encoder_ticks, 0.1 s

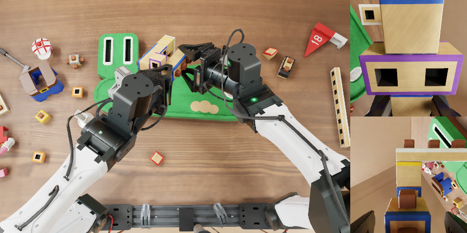R joints 24 88 54 12 -27 103, 384 6 225, 57 76 -33, -51 1 -86, 63. L joints -35 68 52 -11 -6 -105, 330 42 259, 78 -43 -45, 49 -1 87, 32. Camera 32 22 907, 28 1 -96, -1 -100 -1
2321,3052,2661,2187,1738,3222,63,1645,2823,2642,1924,1985,852,32

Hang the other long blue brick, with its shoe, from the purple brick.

2324,3053,2658,2200,1738,3226,64,1645,2823,2642,1924,1985,852,18
